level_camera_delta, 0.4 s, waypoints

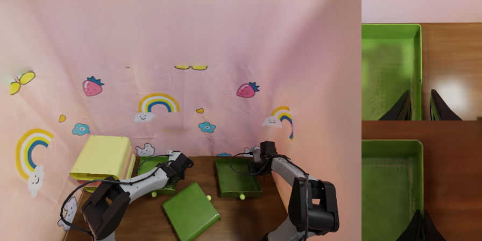R 404 835 435, 0 95 31, 100 -1 1, 3. L -18 806 420, 1 82 58, 100 -2 1, 22. Camera 878, 1 72 69, 100 -2 0

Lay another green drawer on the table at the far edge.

R500496511502500501497 L500500500500500500501
